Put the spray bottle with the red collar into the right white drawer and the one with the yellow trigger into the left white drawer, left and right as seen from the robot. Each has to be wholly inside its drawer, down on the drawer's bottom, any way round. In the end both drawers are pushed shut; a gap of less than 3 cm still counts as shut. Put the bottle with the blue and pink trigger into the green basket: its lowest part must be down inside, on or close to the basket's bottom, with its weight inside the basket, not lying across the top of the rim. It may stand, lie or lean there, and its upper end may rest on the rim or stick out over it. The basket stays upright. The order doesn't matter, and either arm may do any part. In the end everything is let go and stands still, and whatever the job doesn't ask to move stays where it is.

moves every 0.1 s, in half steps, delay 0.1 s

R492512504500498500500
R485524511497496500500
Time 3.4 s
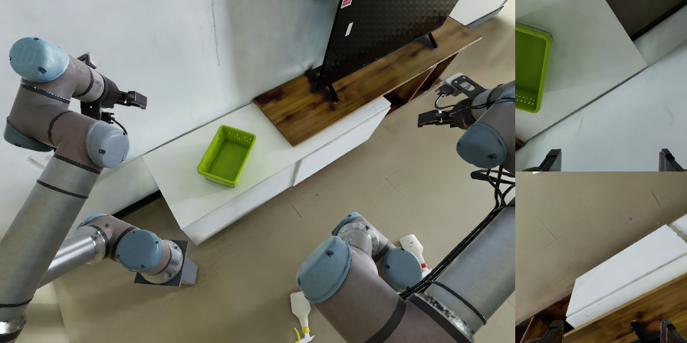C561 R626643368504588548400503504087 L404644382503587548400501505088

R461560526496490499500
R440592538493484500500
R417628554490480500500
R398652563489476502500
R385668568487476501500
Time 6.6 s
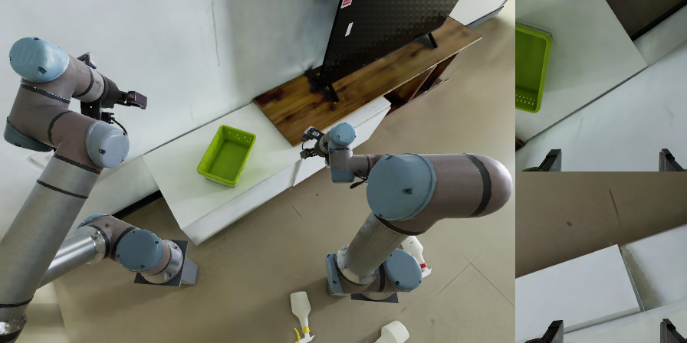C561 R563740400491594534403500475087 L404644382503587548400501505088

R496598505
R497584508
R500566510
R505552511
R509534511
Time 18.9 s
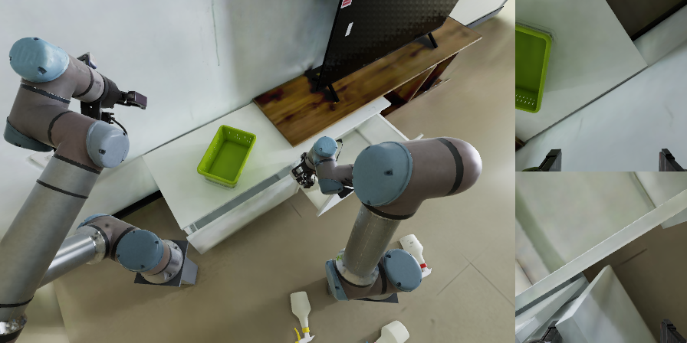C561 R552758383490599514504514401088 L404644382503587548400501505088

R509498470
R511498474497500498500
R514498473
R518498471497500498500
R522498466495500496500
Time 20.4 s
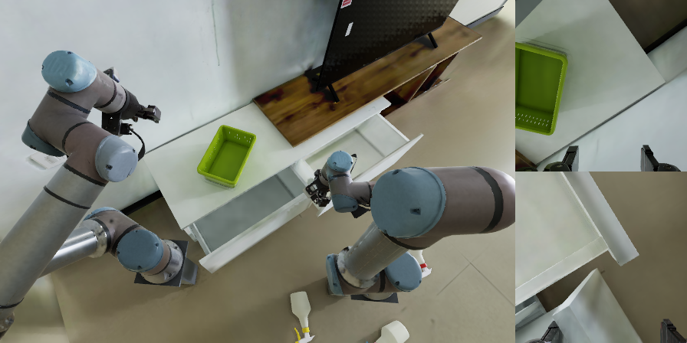C561 R567756358496600505504505400088 L417655376506591540401502510060

R561494408490500493500 L652636412469520505500
R553496420492500494500 L653638408470520508500
R532494452495500496500 L652636402471520509500
R514494478 L651634399473518510500
R498480499 L650634394473518513500
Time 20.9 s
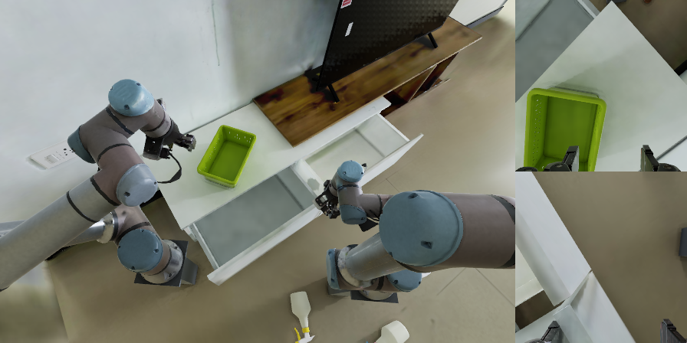C561 R575755346500600501504501400088 L440676364507597525402502520060

R491468513 L650632391476516512500
R488440516498500499472 L648630387478514514500
R491416516500500500472 L646628383480512515500
R513418509498508499472 L643626376484510516500
R535426503498514499490 L641624372486508517500
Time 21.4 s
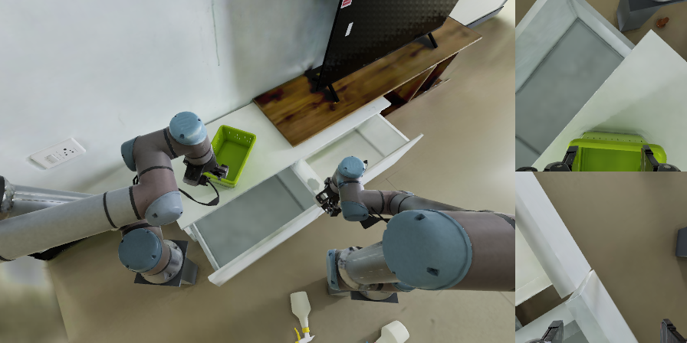C561 R575749347500600500504500400080 L463695348502599512404499528060

R581454494496532499488 L637624367488506516500
R620478488494546498500 L634622365489504515500
R656512479491558499500 L631622362492500514500
R679540471488568499500 L630620360493498513500
R691564464486572499500 L627620357496496512500
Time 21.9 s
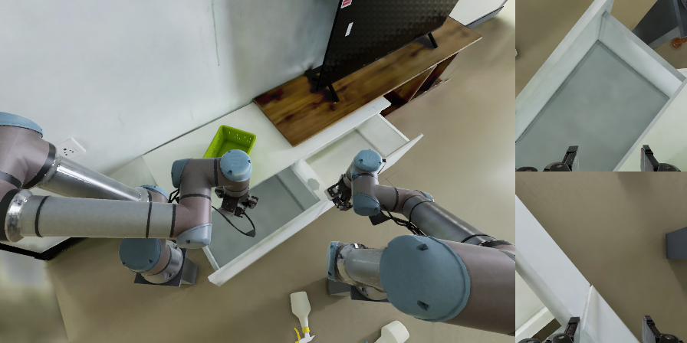C561 R588743346500600497487498401060 L484713328495600506405493531060

R696580461486572499500 L627620355496494512500
R698590455484572501500 L624622355497492510500
R698594450486570502500 L625622353499490509500
R696596446486568502500 L622624354500486507500
R696596444488564503500 L621626353501484506500
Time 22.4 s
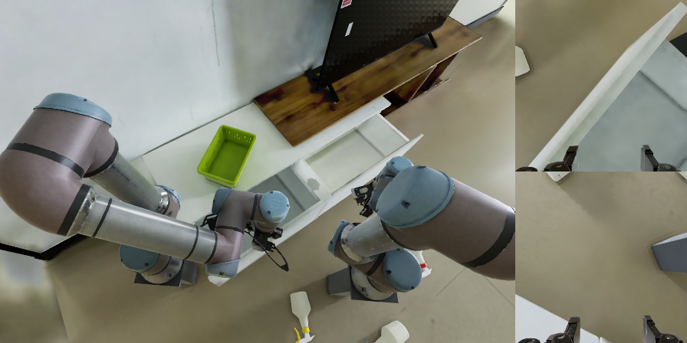C561 R617754341498600490451491413060 L503731307489599503405488528060

R694596440490560503500 L617632355502482504500
R693596437492558504500 L613636357502482501500
R694598435496554502500 L610642360503480500500
R691600433497552500500 L606648362504480498500
R691602430500548500500 L604652365502478497500
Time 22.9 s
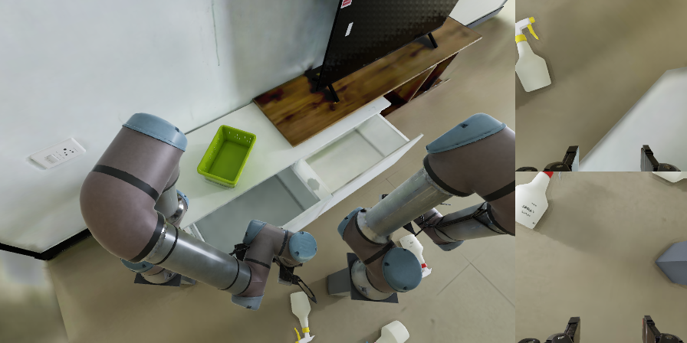C561 R646769333493599487427486433060 L521751286487599503403486519060

R689604429501544498500 L601654366504478495500
R689606426502540497500 L600656368502476494500
R685608424504538495500 L598658366501476491500
R684610423507536493500 L597660368500476490500
R682612421509534491500 L596660367500474490500
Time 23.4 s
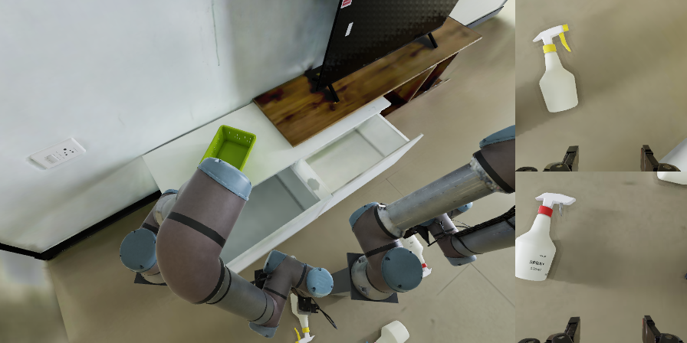C561 R675784323491599489413487452060 L537774266489599503401489507060

R680614420510530490500 L595662368499474487500
R679614419511528488500 L593662367498474486500
R669608422512524487500 L587654375498474486500
R658604424512522487500 L581646384498474486500
R628584439511516488500 L565618406497480488500
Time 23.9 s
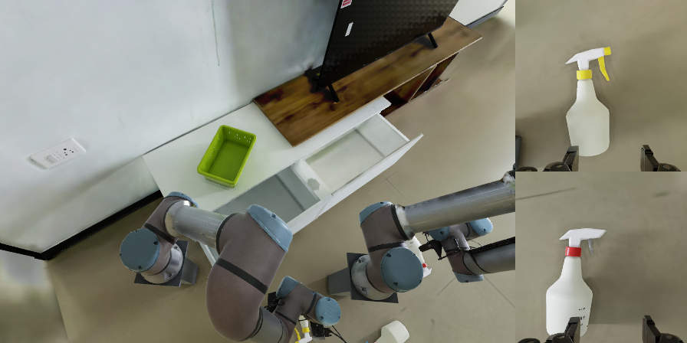C561 R702801311495600496406494465060 L551797246495600502400495494060

R599566451509512491500 L550594427497484490500
R563544467505508494500 L532562452497490493500
R538526481502504497500 L518538471498494496500
R520514490 L509520484
R508506496 L505510494
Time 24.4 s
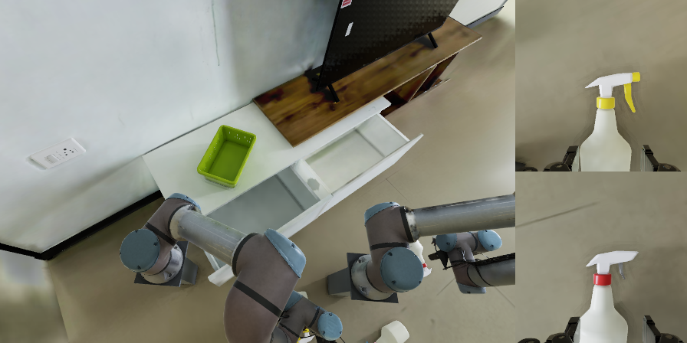C561 R716810304500600500404499471060 L558810236500600500401500486060

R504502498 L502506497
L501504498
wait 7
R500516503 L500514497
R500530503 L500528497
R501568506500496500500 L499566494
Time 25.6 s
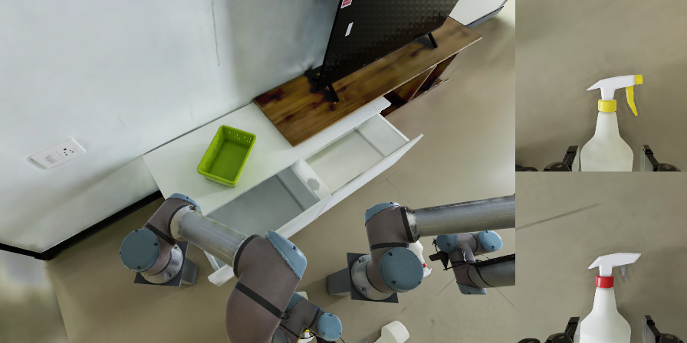C561 R717811304500600500404500471060 L559812235500600500401500486060

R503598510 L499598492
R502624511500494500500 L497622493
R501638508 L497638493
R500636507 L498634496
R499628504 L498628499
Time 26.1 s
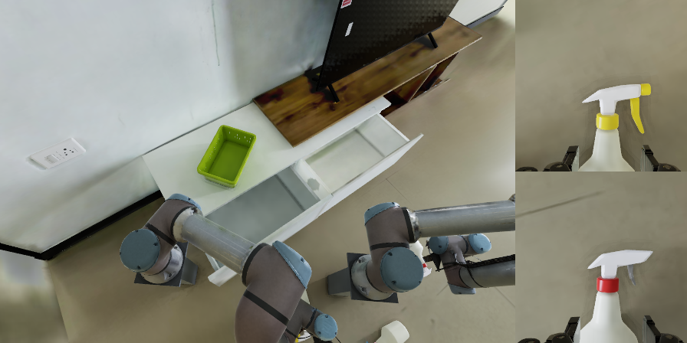C561 R717825305499600500405499470060 L559826234500600500401500486060

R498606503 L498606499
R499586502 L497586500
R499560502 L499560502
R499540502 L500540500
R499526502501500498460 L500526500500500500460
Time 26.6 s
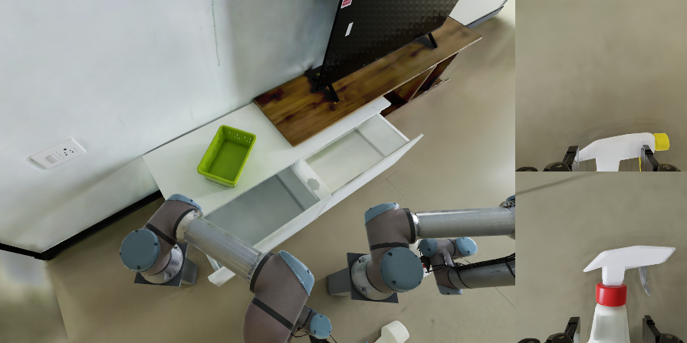C561 R717841305499600500405499469060 L558841234500600500401500486059

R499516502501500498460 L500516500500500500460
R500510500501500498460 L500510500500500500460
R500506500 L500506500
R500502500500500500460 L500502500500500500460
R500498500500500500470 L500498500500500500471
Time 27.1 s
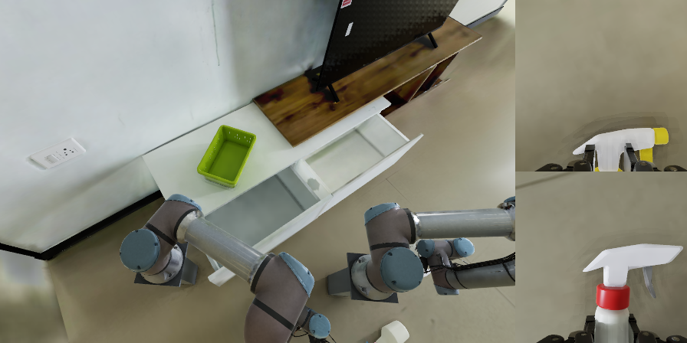C561 R717843305500600500405500469030 L558844234500600500401500486027

R500484500500500500471 L500482500500500500476
R500470500500500500471 L500468500500500500476
R500428500500500500471 L500426500500500500476
R500390500 L503386500
R500356500 L503350500
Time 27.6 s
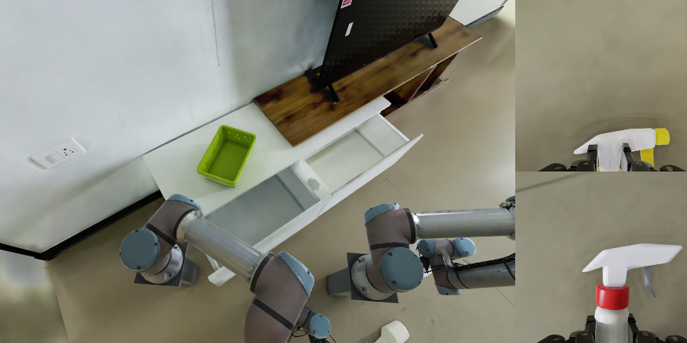C561 R717840305500600500405500469029 L558841234500600500401500486024

R500332500 L500328500
R500348500 L500344500
R500372500 L499368502
R497412500 L499408502
R497446500 L499442502
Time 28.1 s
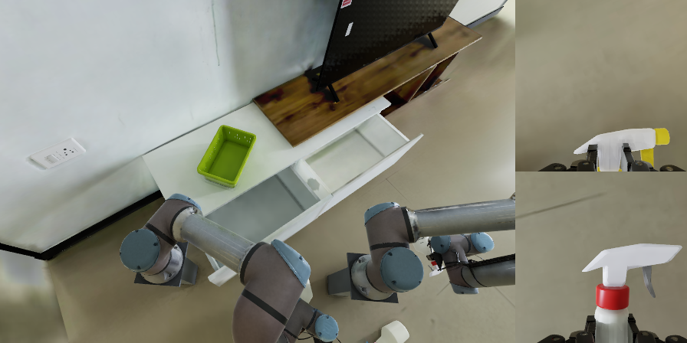C561 R717818305500600500405500469029 L558820234500600500401500486024

R497470500 L500466500
R500484500 L500480500
R500492500 L500488500
R500496500 L500490500
L500492500
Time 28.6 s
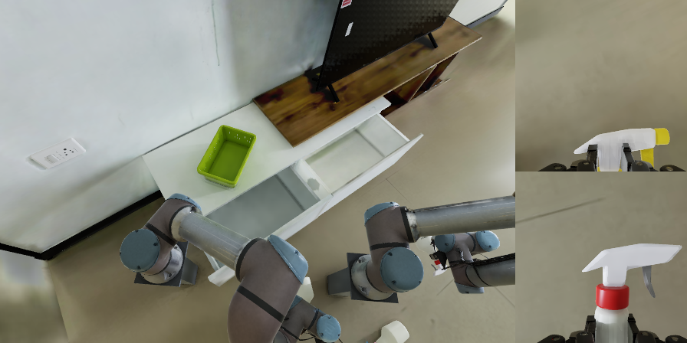C561 R717813305500600500405500469029 L558815234500600500401500486024

L500494500
L500494500
L500496500
L502496501
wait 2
L502510501
L502522501
L500554500
L499588502
L499614502
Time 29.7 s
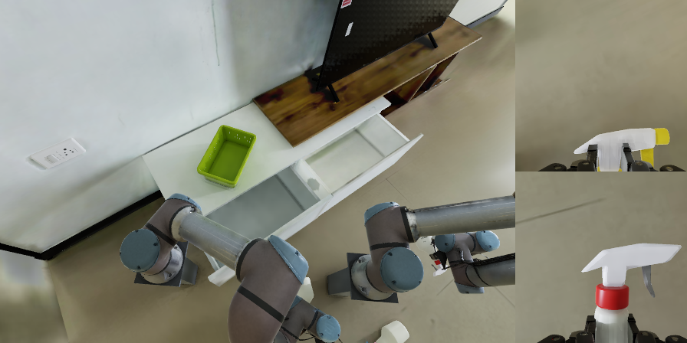C561 R717813305500600500405500469029 L558816234500600500401500486024

L499632502
L499626502
L499616502
L499596502
L499580502
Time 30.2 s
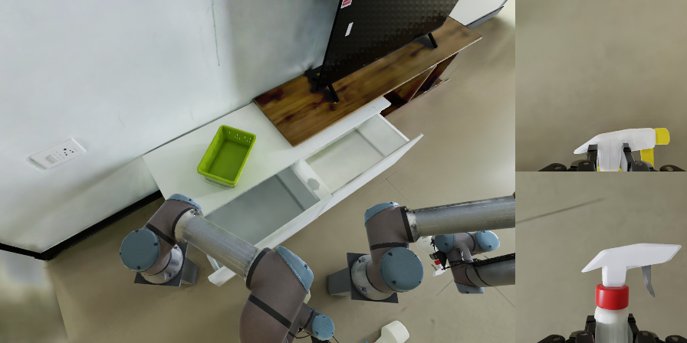C561 R717813305500600500405500469029 L558834234500600500401500486024

L499564502
L499552502
L499540502
L499530502
L499522502502500501516
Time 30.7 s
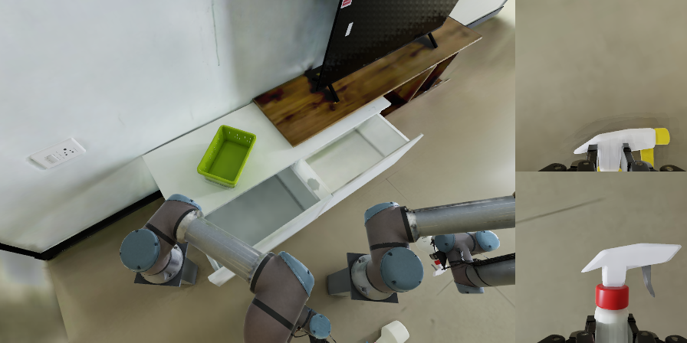C561 R717813305500600500405500469029 L558843234500600500401500486024

L499516502502500501516
L499512502502500501516
L498508503500500500516
L496504502500500500510
L497498500
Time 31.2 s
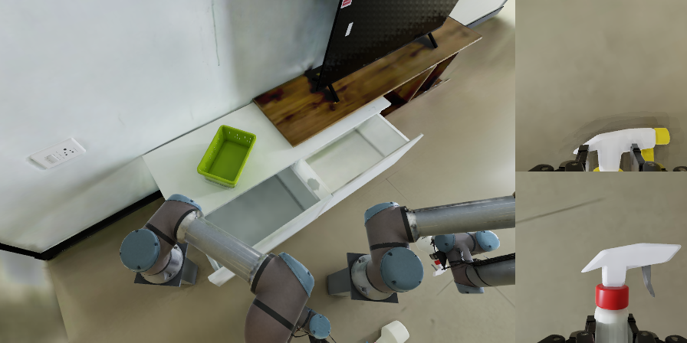C561 R717813305500600500405500469029 L559845234500600500401500486040

L499482502
L497468500
L499442502
L503420500
L500400517500502500519
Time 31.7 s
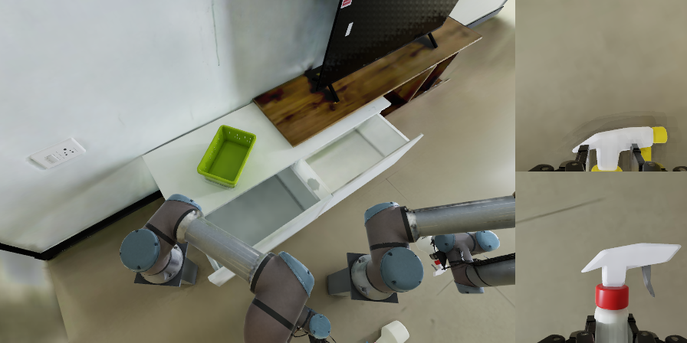C561 R717813305500600500405500469029 L558842234500600500401500486040

L498384533500504500519
L497374559500506500519
L494366580500508500519
L494384580500508500505
L495404573500508500500
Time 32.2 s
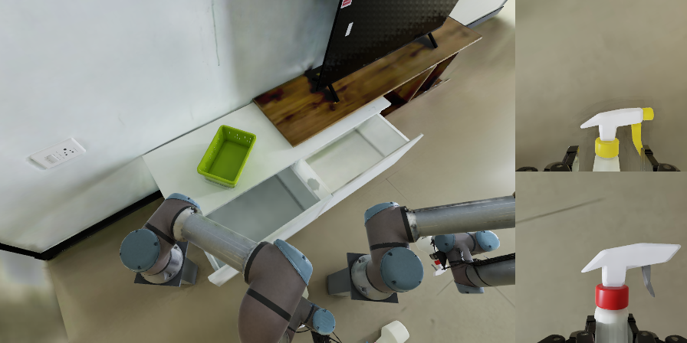C561 R717813305500600500405500469029 L558825240500600500401500488059

L495434551
L497458532
L499476519
L499486509
L499492504
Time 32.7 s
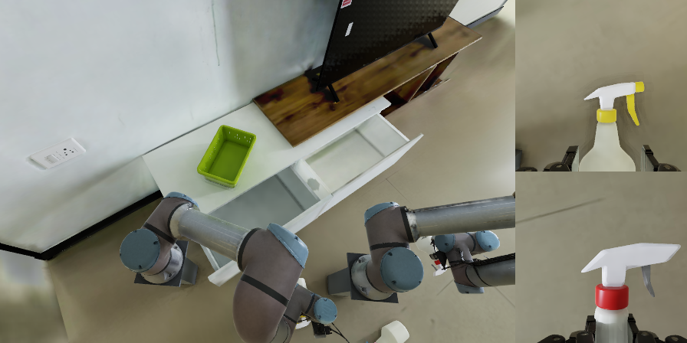C561 R717813305500600500405500469029 L557816247499600500400500491060

L500494503
L500496503
L502496501
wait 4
L498512503
L498524506
L496558509500498500500
L492590514500496500500
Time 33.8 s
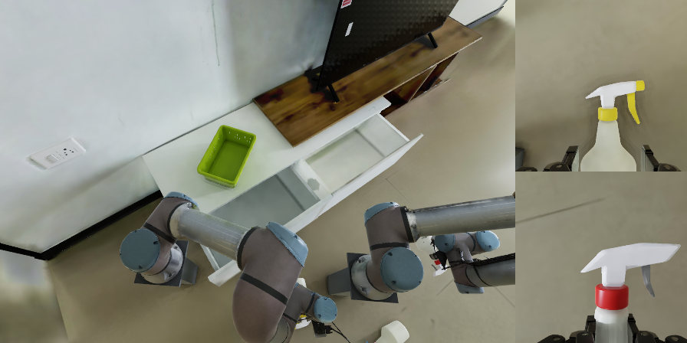C561 R717813305500600500405500469029 L557816248500600500400500491060

L493614513
L495630511
L497626508
L496618505
L498598503
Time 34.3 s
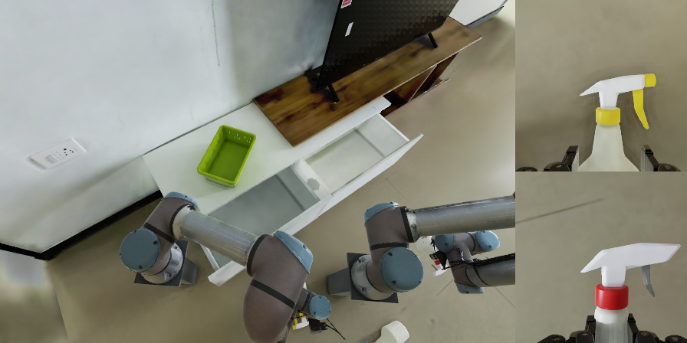C561 R717813305500600500405500469029 L557831249500600500401500489060

L497580500
L497558500
L497540500
L497528500500500500460
L497520500500500500460
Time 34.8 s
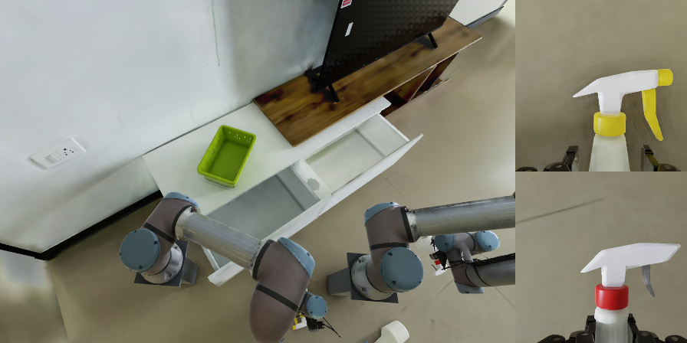C561 R717813305500600500405500469029 L557842250500600500401500489060

L499514502500500500460
L499510502
L499506502500500500460
L499502502500500500470
L497488500500500500471
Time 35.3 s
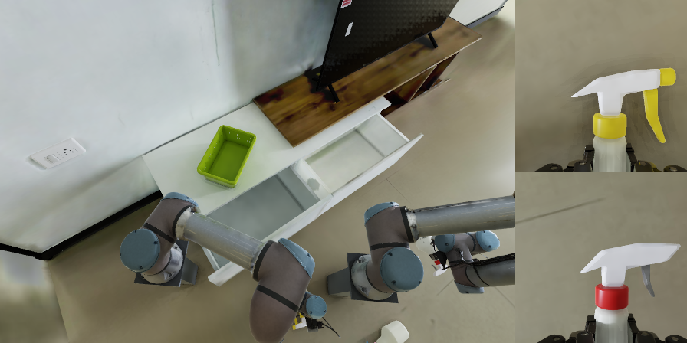C561 R717813305500600500405500469029 L557843250500600500401500489029

L497476500500500500471
L497434500500500500471
L501394498
L500358500
L500334500
